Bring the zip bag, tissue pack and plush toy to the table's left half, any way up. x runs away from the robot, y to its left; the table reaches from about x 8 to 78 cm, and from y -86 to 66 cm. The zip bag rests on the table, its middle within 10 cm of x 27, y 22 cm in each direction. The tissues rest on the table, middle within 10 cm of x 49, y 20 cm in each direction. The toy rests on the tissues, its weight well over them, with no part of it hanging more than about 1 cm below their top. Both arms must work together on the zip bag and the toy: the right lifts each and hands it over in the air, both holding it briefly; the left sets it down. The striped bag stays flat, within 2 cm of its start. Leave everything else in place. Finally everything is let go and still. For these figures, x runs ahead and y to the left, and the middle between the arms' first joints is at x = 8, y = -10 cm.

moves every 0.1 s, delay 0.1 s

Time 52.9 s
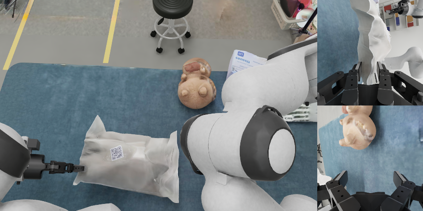C564 R582710355433574510573567490084e533618287 L440714297595531503531407482029e432593262

R510505525498503485500 L464515483500503496490
R511506527499504485500 L463516482500503496490
R513507531499505483500 L458517480501503495490
R509507525498503486500 L466514483501503496490
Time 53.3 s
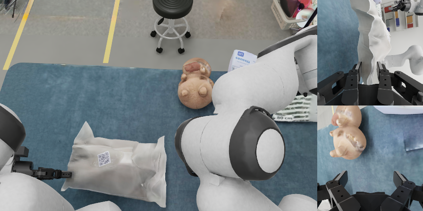C564 R586711362444582513580558485084e530621288 L429719293595530504530406483028e426597273

R510508526498503485500 L465516483501503496490
R512509529498504483500 L464517483500503496490
R514510533498505482500e486523507 L460519482500503496490
R509509525498503486500e489519506 L469514485501504496490
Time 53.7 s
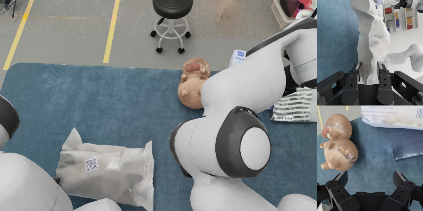C564 R590711370456588516586546480084e527625289 L419724290595530505530406485028e419603281

R510510529498504484500 L471521487500504500490
R514510535498505481500 L473527489500504503490
R514509532498505483500 L478525492500504504490
R515510537498505481500 L482531495500504507490
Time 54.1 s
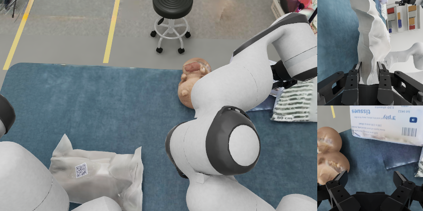C564 R594712378470594518590534474084e524630290 L410730286595532505533406487028e414609286

R519512540498506479500 L486535498500503510490
R518512536498506481500e494532516 L490531501501503509490
R520513538498506480500e496534518 L494529503501502507534
R522513539497507480500 L495530503501502506536
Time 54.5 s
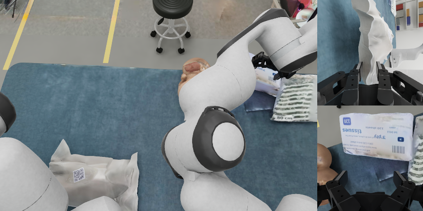C564 R599713388488597520593518467084e521637292 L406737285592540503540409488025e412612288

R521511533496505482500 L496525503501502506538
R518510527496504485500 L498519503500501506529
R514510517496502489500 L496510502499501508520
R510508509496501492500 L494504503498500510512
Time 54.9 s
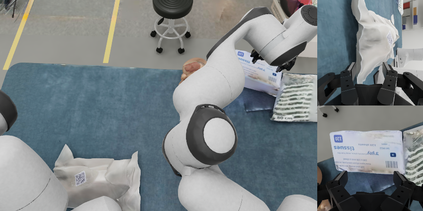C564 R603715398503598520592505460084e521644296 L404743284589546503546412489059e412613289

R507507504496500495500 L486501503497499512500
R505506502496499496500 L479498504496498513500
R504505502497499497500 L470494503496498512500
R504505502497499497500 L466491502496499511500
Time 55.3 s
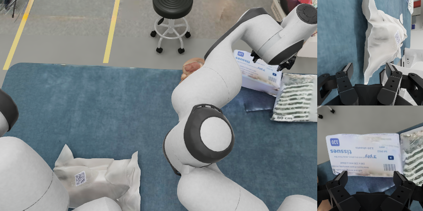C564 R604715398506598519591503459084e521646297 L399744284584554503554416492062e413611288

R503505502497499497500 L473492501497500508500
R502504502498499498500 L477486501497501505500
R501502501 L483483501497502503500
L486480501498502502500
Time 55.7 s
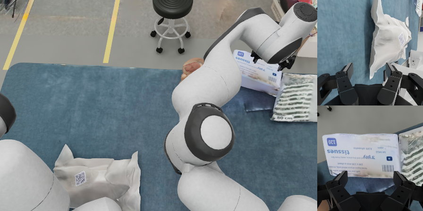C564 R605716398508598517592500460084e521647298 L391741285580560504560420494062e414609286

L489479501498502501500
L492481501
L495483502
L496484502
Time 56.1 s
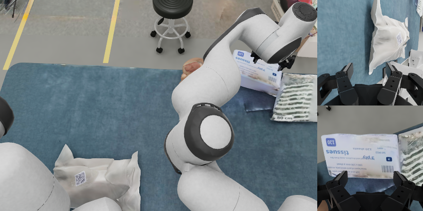C564 R605717399508598516592499461084e521648298 L387737284579561504561421495062e415607284

L497485502
L497485502
L497485502
L498486502
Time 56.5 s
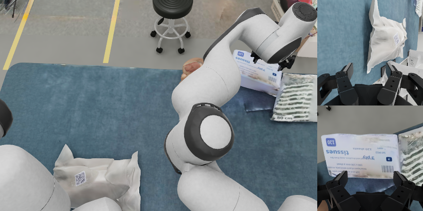C564 R605717399508598516592499461084e521647298 L386734285579561504561421495062e416606282

L499489502
L500491502
L500493501498503500500
L501494501498503500500
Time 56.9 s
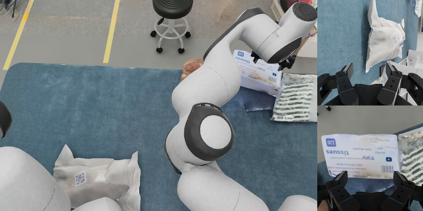C564 R605716399508598516592499460084e521647298 L386732285579561504561421495062e416605281

L501494501
L501494502
L500495502
L500496502
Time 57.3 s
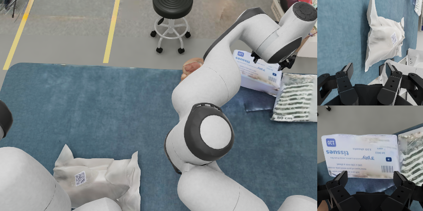C564 R605716399508598516592499460084e521647298 L386731285579561502561421495062e417605281

hold
hold
hold
hold
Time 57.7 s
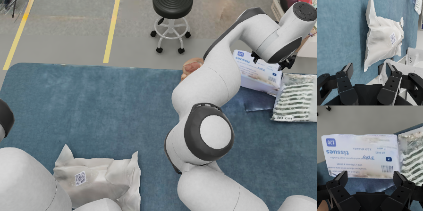C564 R605716399508598516592499460084e521647298 L386730285579561501561421495062e417604281

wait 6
Re504487498
Re510473496
Re516460495
R498501502e522451493
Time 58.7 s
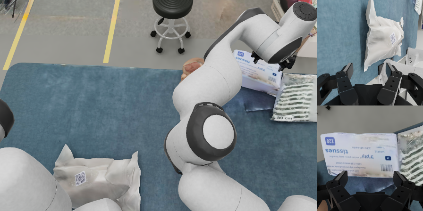C564 R606717398509598515592498461084e522644297 L386730285579561501561421495062e417604281

R497499503e527448493
R498498503e532449494
R500497503e535451495
R502498502e537455495
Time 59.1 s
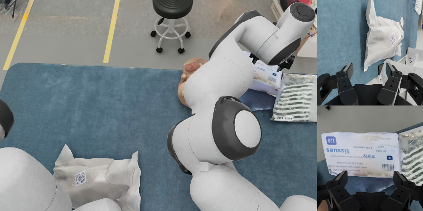C564 R604717398508598516592499461084e530630295 L386730285579561501561421495062e417604281

R503500501e538460495
R502501500e537464494
R501503499e537468494
R500503499e537471494
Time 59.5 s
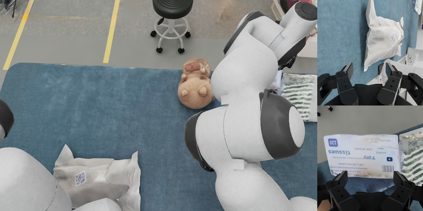C564 R605716399507598517592501461084e539619293 L386730285579561501561421495062e417604281

R501503499e539473494
R501502499e541475494
R502501499e544477494
R502500499e546478493
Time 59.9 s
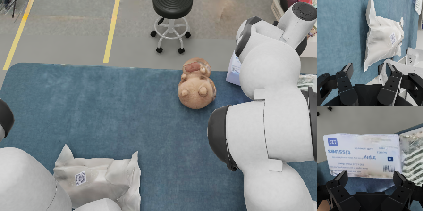C564 R605717399508598516592499461084e553610290 L386730285579561501561421495062e417604281

R502499499e548480493
R502499499e548483492
Re549486492
Re549489493
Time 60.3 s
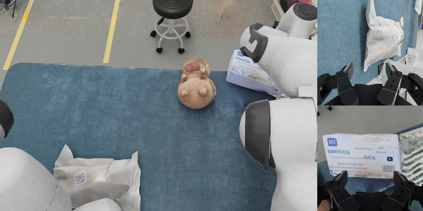C564 R605716399507598516592500461084e566604288 L386730285579561501561421495062e417604281

hold
R502502500
R501503501
R499503502
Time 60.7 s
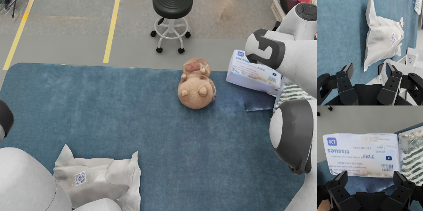C564 R605716398507598517592501460084e574602285 L386731285579561501561421495062e417604281

R499502503
R501501502
R503501502
R504500502
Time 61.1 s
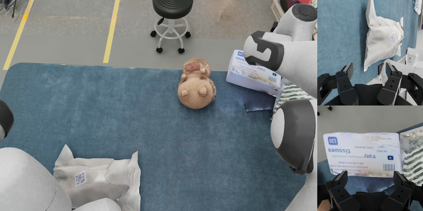C564 R604716398507598517592500461084e575602286 L386731285579561501561421495062e417604281

R503500502
R501500502
R500500502
R499500502
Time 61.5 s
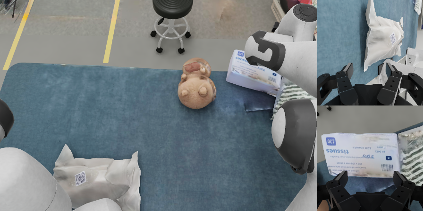C564 R605716398508598517592500460084e575602286 L386731285579561501561421495062e417604281

R500500502
R500500502
R500500502
hold
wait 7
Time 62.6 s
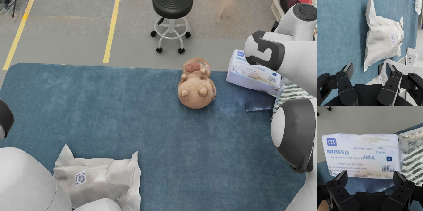C564 R605717398508598517592500460084e575603286 L386731285579561501561421495062e417604281

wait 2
R501503507
R503506515
R505512528499499500500
R507517538499498501500
R508521543498498502500
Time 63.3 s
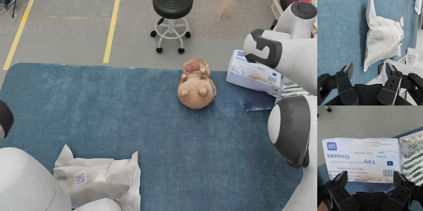C564 R606718403509598517592498461084e575605289 L386731285579561501561421495062e417604281

R509523547498497502500
R510523549498497502500
R509521548499497502500
R509521546500497502500
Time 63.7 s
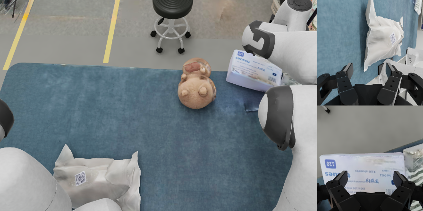C564 R609723414509598515592498462084e575614300 L386731285579561501561421495062e417604281

R510520544500497503500
R509523537500498503500
R508526531500498503500
R505531523500498503500
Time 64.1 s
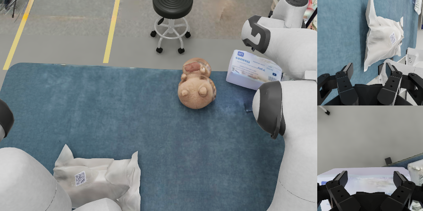C564 R612730424509598515593497463084e577624308 L386731285579561501561421495062e417604281

R503534517500498503500
R501530511
R500525507
R498515499502499502500
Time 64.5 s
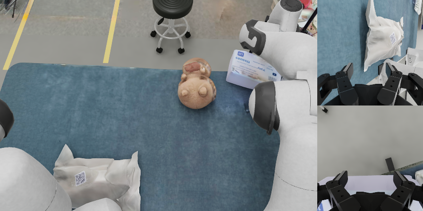C564 R613740427508599513593497463084e579632313 L386731285579561501561421495062e417604281

R497507493503500502500
R494501483503500502500
R490498473502500502500
R485495460
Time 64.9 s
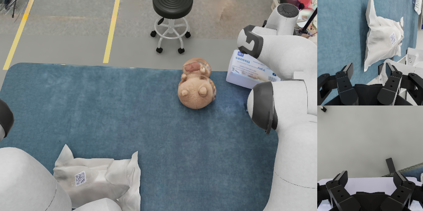C564 R613745426509599514593497463084e578633314 L386731285579561501561421495062e417604281

R481492451
R479491442
R479491437
R483490446
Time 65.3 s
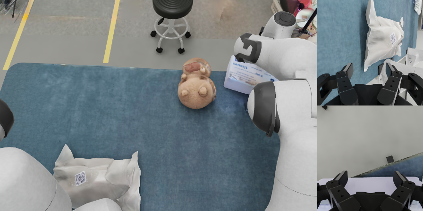C564 R608746418508599515593498463084e576626310 L386731285579561501561421495062e417604281

R484490444
R484490443
R487491450
R484491447
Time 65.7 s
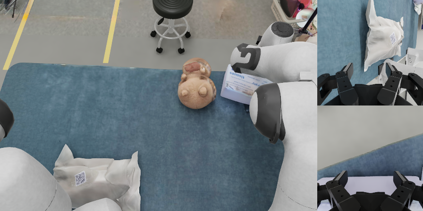C564 R603745406508599514593498464084e574619304 L386731285579561501561421495062e417604281

R483491445501499501500
R485491452
R482491449501495501500
R480491447501490501500
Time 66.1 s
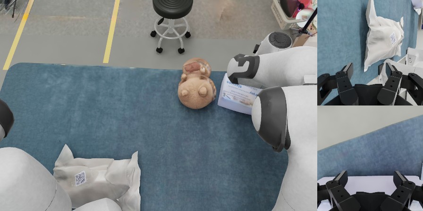C564 R599745396507599514594498465084e572612299 L386731285579561501561421495062e417604281

R482492453501490501500
R481493449501486501500
R480493447501483501500
R483493452501484501500
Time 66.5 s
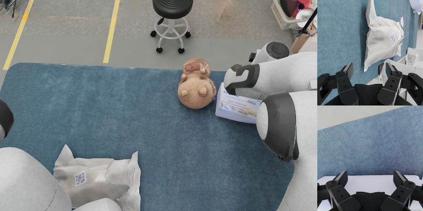C564 R593745386505599515596499473084e572607293 L386731285579561501561421495062e417604281

R485493448500486501500
R489493444500488501500
R493493451501491501500
R495488448501493501500
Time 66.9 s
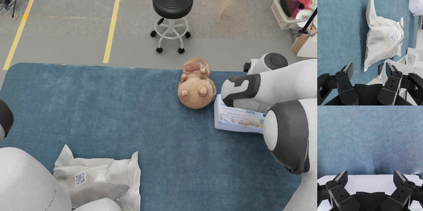C564 R588745374503599515599499486084e573603286 L386731285579561501561421495062e417604281

R496484446501495501500
R498469452501496501500
R498456458501497500500
R501450466501494500500
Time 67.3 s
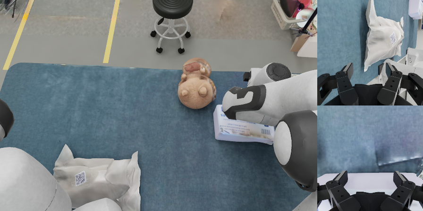C564 R587742365503599515599499490084e574598279 L386731285579561501561421495062e417604281

R501450470499492500500
R504463470497485500500
R507477471496480499500
R510489471495475497500
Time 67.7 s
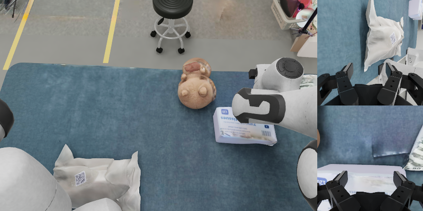C564 R589729360504599515600497500084e577593266 L386731285579561501561421495062e417604281

R513495472494473496500
R514498473493472496494
R515497474493471497494
R515496475494471497495
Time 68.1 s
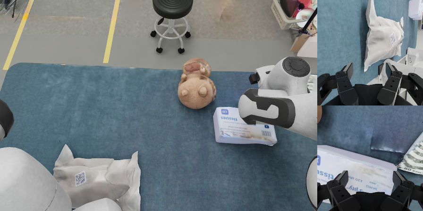C564 R594728355505600508596493528078e579592261 L386731285579561501561421495062e417604281

R516495476494471497500
R516494476494471496500
R516494475494471496500
R515494475494471497500
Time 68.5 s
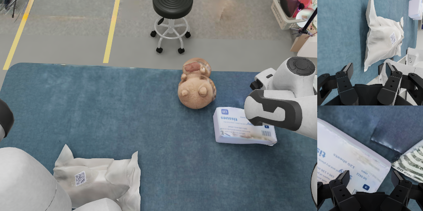C564 R599728351509600504584491554078e580592260 L386731285579561501561421495062e417604281

R515495475494471497500
R514495474494470497500
R514496474494470497500
R514496474494471497494
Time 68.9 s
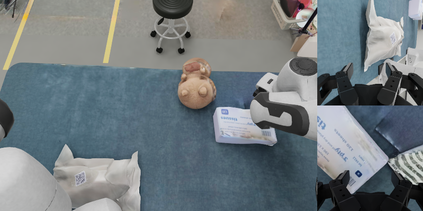C564 R605727347513599500565491576078e581591258 L386731285579561501561421495062e417604281

R514496474493471497494
R513496475494472498495
R511496476494474498500
R508496479495478499500
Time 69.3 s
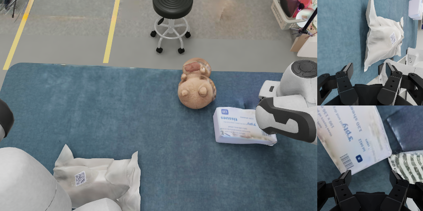C564 R609727343518598498545494589071e582591256 L386731285579561501561421495062e417604281

R505496480496481500500
R504496481497483500500
R504497481497484500500
R503497481497486500500
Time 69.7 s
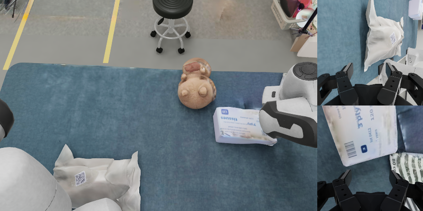C564 R613726341521598497528497596070e583591254 L386731285579561501561421495062e417604281

R502498482497487500500
R501498483497488500500
R499498485498491501500
R498498486499494502500
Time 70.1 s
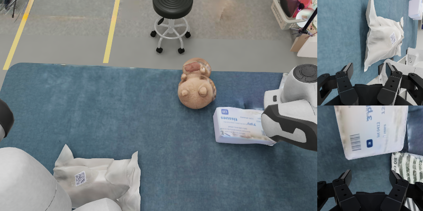C564 R614726339523597497518499598070e583591253 L386731285579561501561421495062e417604281

R497498487499496502500
R497498487500497502500
R496498487500497502500
R496498487500497502500
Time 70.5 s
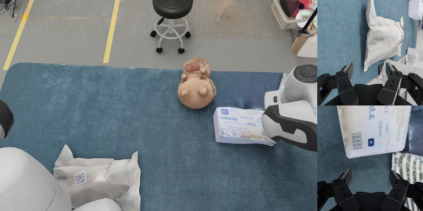C564 R615726339523597497516500599070e583591252 L386731285579561501561421495062e417604281

R496498489
R497498492
R498499496
hold
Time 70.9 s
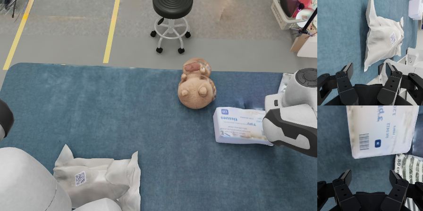C564 R614725336522598497513500599070e584590249 L386731285579561501561421495062e417604281

hold
R501501502
R502501502
R502501502
R502501502
R501501502
R501501502
R501501502
R501501502
R501501502
R501501502
R501501502
R501501502
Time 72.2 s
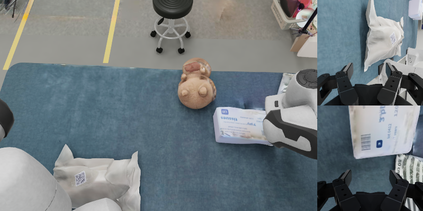C564 R613725335521598497513500599070e584590248 L386731285579561501561421495062e417604281

hold
hold
hold
hold
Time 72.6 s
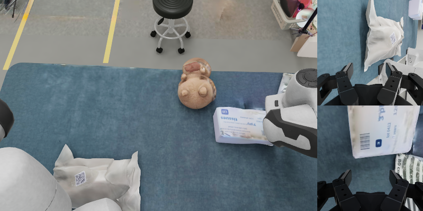C564 R614725336522598497513500599070e584590249 L386731285579561501561421495062e417604281

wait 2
R499502506500498500500
R500504512500496500500
R501513521500493500500
R501521529500490500500
R503534525499492500500
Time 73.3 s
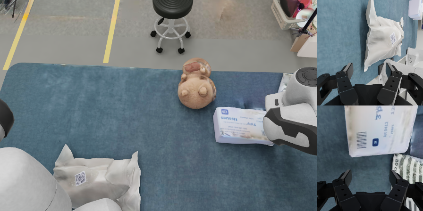C564 R615726339523597498509500600070e583591252 L386731285579561501561421495062e417604281

R505544520499495500500
R505547513499497500500
R504546508
R495535508500497501500
